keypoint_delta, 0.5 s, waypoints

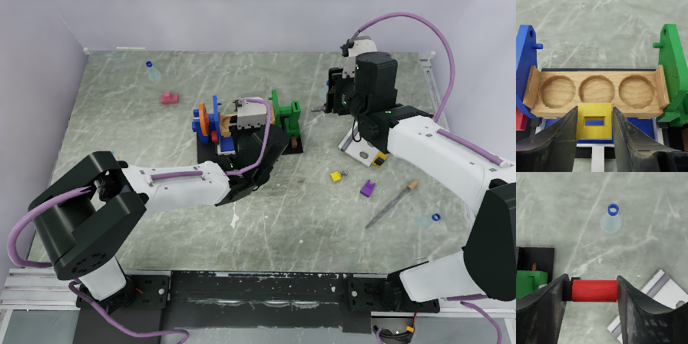R 197 567 450, -10 51 86, 99 -2 12, 45. L -26 605 383, -12 28 95, 99 -1 12, 30. Camera 720, 0 92 39, 100 0 0

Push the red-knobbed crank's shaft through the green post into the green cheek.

R482498498547497507458499495 L499502499472502496532502504
